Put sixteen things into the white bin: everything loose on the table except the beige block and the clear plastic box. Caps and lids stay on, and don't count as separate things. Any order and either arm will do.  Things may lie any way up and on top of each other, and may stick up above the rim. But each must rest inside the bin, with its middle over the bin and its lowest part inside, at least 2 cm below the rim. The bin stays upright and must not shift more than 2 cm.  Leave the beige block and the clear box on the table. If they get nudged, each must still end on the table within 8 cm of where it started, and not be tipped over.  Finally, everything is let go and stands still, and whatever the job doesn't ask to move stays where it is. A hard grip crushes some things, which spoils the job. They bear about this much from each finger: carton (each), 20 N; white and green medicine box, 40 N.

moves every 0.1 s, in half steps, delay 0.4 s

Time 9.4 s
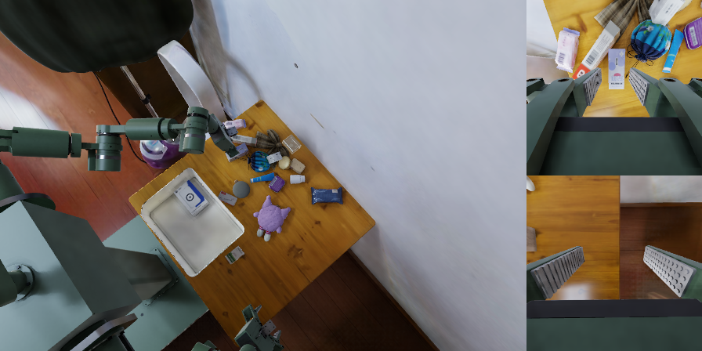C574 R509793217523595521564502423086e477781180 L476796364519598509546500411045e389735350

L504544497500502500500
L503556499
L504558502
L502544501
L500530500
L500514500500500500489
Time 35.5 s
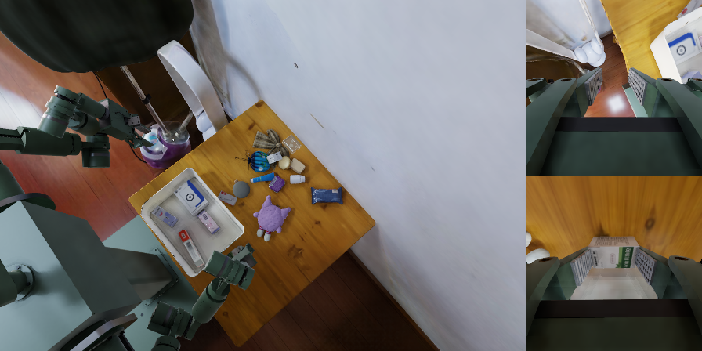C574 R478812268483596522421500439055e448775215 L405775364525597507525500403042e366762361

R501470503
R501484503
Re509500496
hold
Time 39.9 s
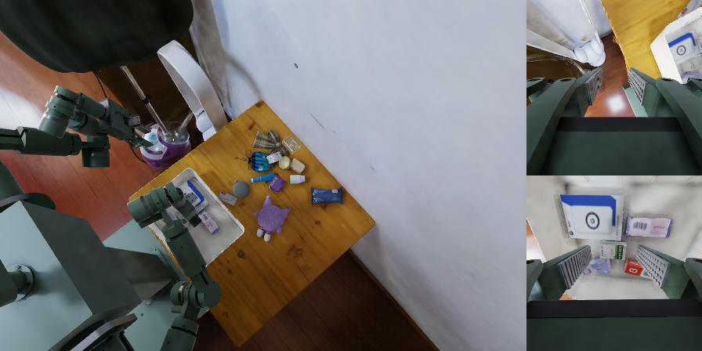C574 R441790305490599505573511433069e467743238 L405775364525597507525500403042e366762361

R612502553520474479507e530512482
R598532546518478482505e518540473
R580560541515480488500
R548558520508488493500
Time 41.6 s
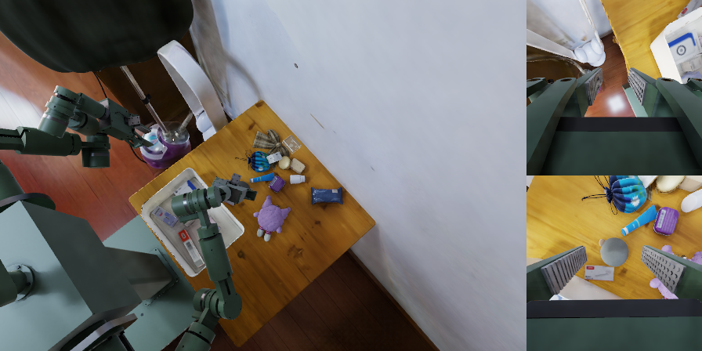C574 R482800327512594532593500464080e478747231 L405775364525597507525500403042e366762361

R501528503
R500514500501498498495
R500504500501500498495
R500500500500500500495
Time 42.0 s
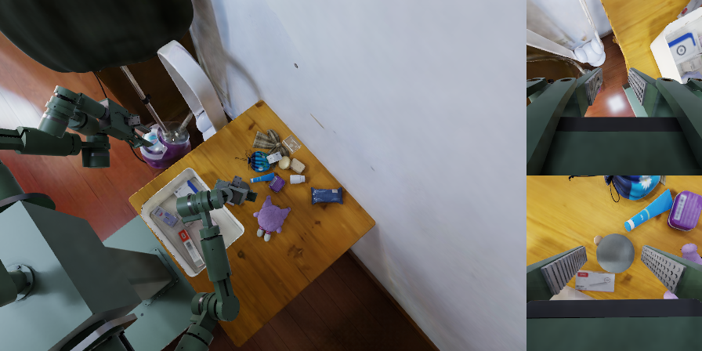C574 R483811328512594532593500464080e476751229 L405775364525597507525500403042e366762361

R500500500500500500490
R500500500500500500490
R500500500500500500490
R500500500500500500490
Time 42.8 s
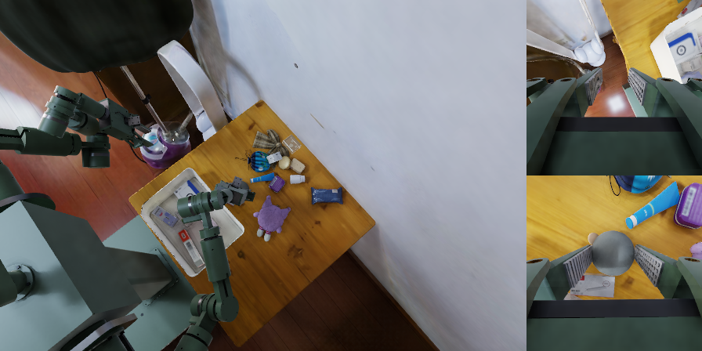C574 R483813328512594532594500465062e476752228 L405775364525597507525500403042e366762361

R500500500500500500495
R500488500500500500495
R500474500500500500505
R499462502
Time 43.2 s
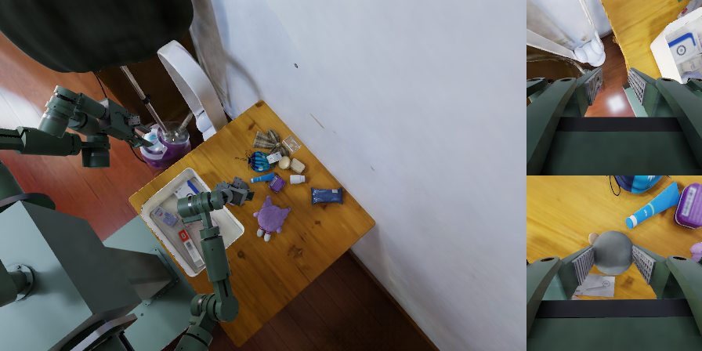C574 R483813328512594532594500465054e476752229 L405775364525597507525500403042e366762361

R499454502
R502462501
R502472501
R499486502
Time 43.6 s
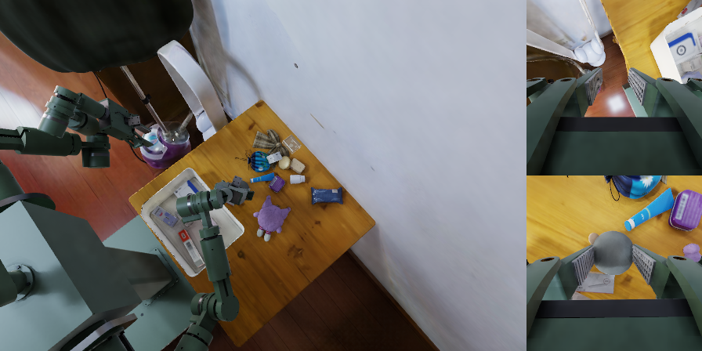C574 R483809328512594532594500465054e476751229 L405775364525597507525500403042e366762361

R499496502
hold
hold
R499476497
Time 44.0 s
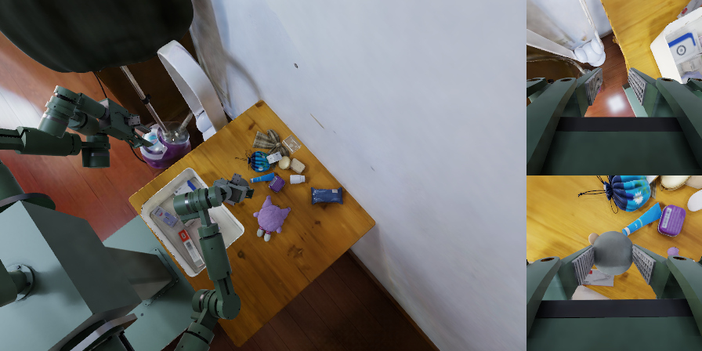C574 R483802328512594532594500465054e478747231 L405775364525597507525500403042e366762361

R497454496
R486430479497514501500
R475410460496526500500
R459434436495536502500e461502518
R446466413494550503500e444526512
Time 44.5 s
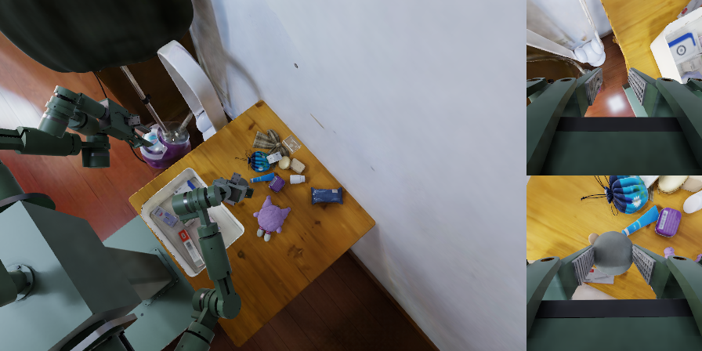C574 R482797328512594532594500465054e477746232 L405775364525597507525500403042e366762361

R435496408493554505500
R437512404492552507500
R437522404494552508500
R438530407494552508500
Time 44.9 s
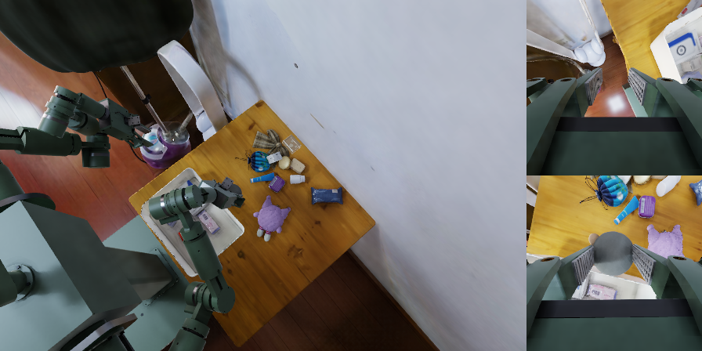C574 R476784315519595523581498442054e472744235 L405775364525597507525500403042e366762361

R443552414494548508500
R449570424496542507500e466558457
R465574446497528505500e489550456
R482572466496516503500
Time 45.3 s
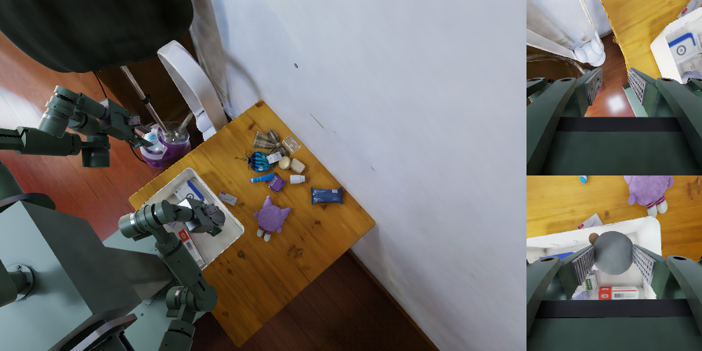C574 R461787290521598507545497411054e459755233 L405775364525597507525500403042e366762361

R490558481497510501500
R494546490
R498536495
R499528497e516508486
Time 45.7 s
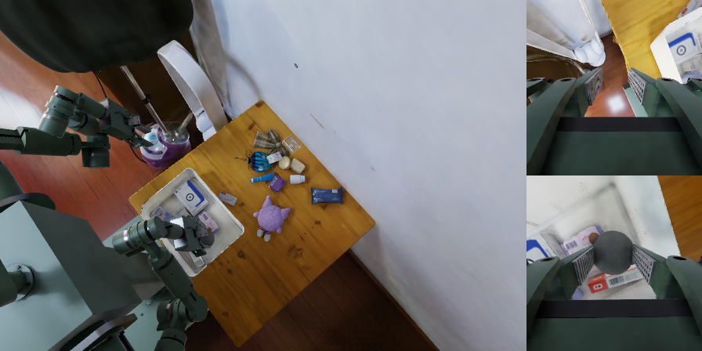C574 R453803278518598501522496403054e453765225 L405775364525597507525500403042e366762361

R501514498500502500526e519502494
R503502499500502500526
R500500500500500500520
R500500500500500500506
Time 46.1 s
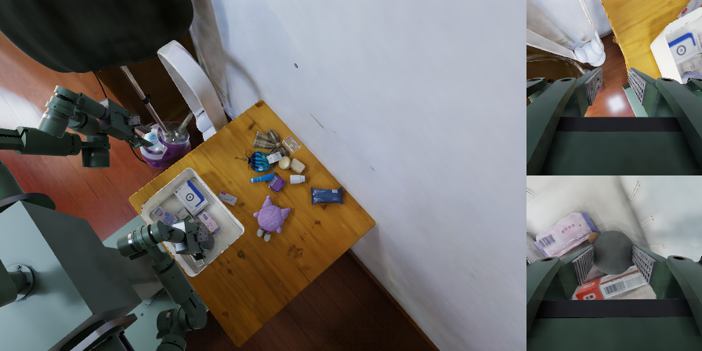C574 R452810277518598500521496402054e452769221 L405775364525597507525500403042e366762361

hold
hold
R500476500
R500450500
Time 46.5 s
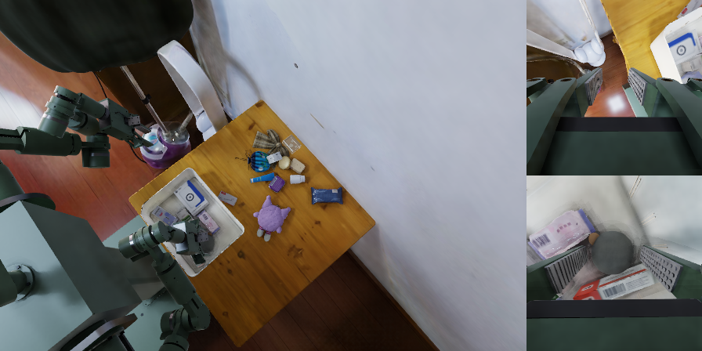C574 R452811277517598500520496402078e454769221 L405775364525597507525500403042e366762361

R511418506501498498500
R521394511
R553406528505496491500
R582426538506494485500e567442532
R602462542505492482505e583458509
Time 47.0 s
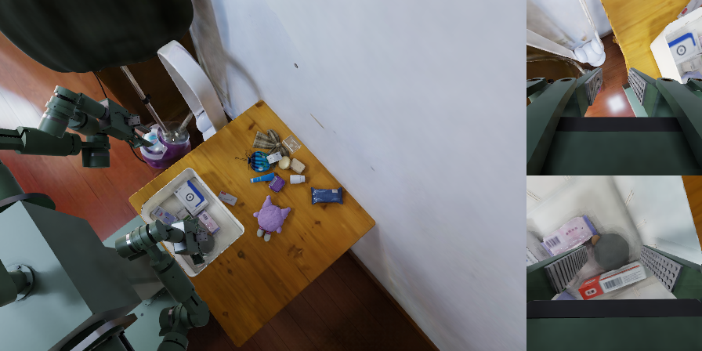C574 R453803277518598499520496402078e455766224 L405775364525597507525500403042e366762361

R616494546507492479505
R615508544507494479506
R616514542507492481505
R616518542507492481500
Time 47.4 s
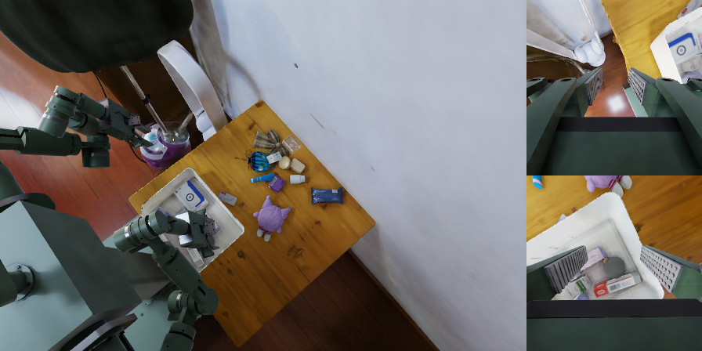C574 R467786283525597503524497403079e463754232 L405775364525597507525500403042e366762361

R616518542506494480500e533504476
R616516542506494480500e524506479
R611518542507492481500
R612518540507492481500
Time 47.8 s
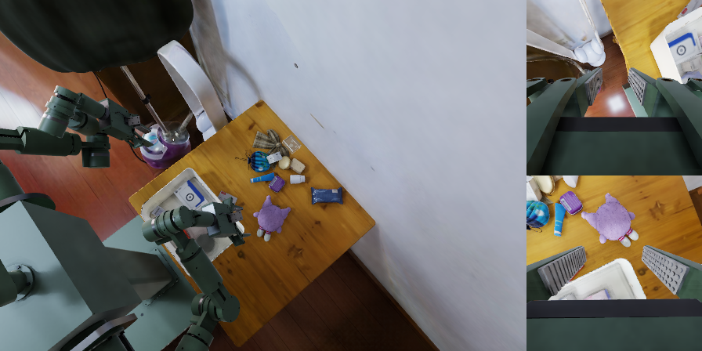C574 R495788295541590512531499405083e479752227 L405775364525597507525500403042e366762361

R615518539506494480500
R614518541506494480500e512506486
R614518541507492481500e506508488
R609520538508494484500
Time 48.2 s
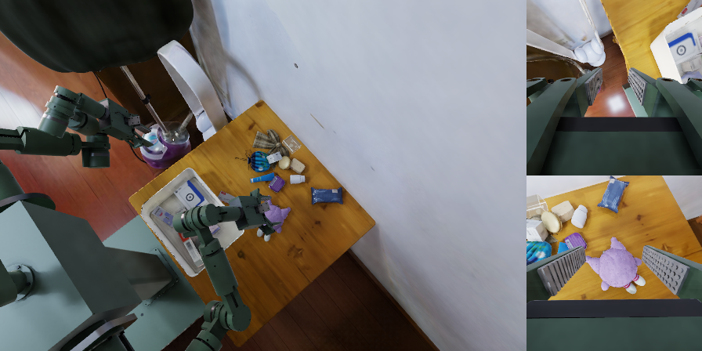C574 R520792306553582520536500407083e485752222 L405775364525597507525500403042e366762361

R607516537508494484500
R580512528505496487500
R554508517502498492500
R525504508e492506503
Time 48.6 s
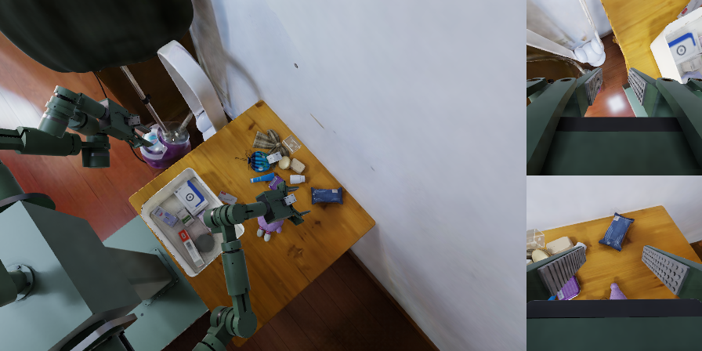C574 R546796316563572529541500409083e489752219 L405775364525597507525500403042e366762361

R504502500e490510502
hold
hold
hold
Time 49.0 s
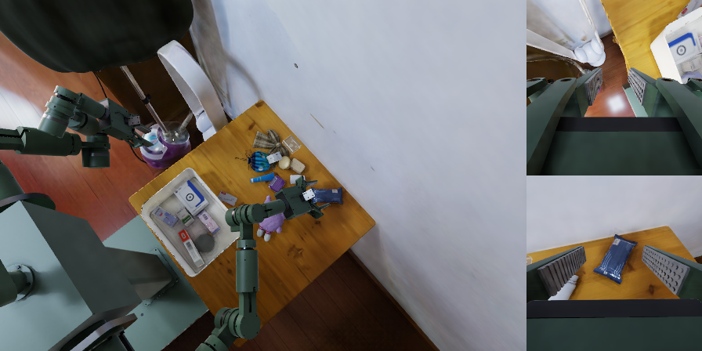C574 R559797320567567532543500410083e491751218 L405775364525597507525500403042e366762361

R503522504500498500500
R506544510500496500500
R511554510
R516556508
R513542505
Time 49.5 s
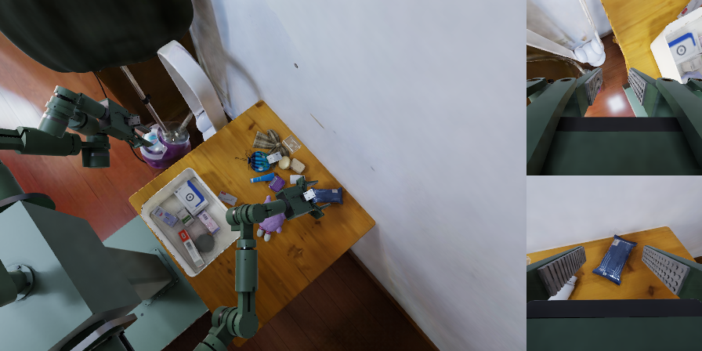C574 R558799321567567533544500410083e489752219 L405775364525597507525500403042e366762361

R507528504
R504514502500500500495
R500502500500500500495
R500500500500500500495
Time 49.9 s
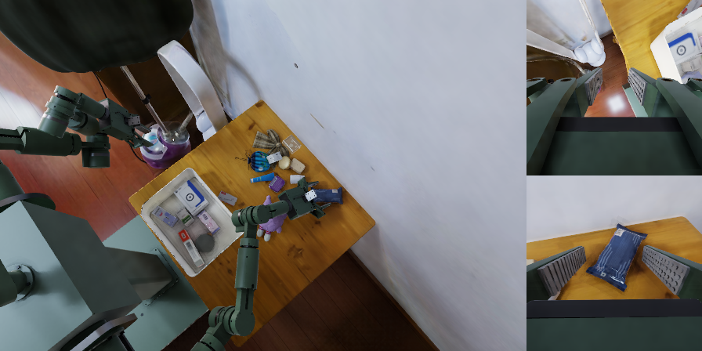C574 R561809323566567534545500411083e487753220 L405775364525597507525500403042e366762361

R500500500500500500493
R500500500500500500493
R500500500500500500493
R500500500500500500493
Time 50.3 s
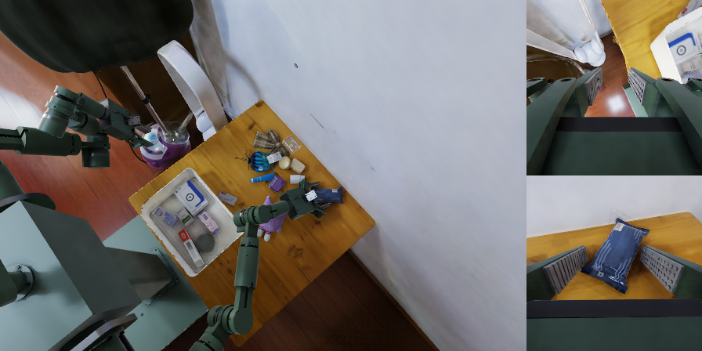C574 R562812323566567534545500411078e486753221 L405775364525597507525500403042e366762361

R500500500500500500493
R500500500500500500493
R500500500500500500493
R500500500500500500495
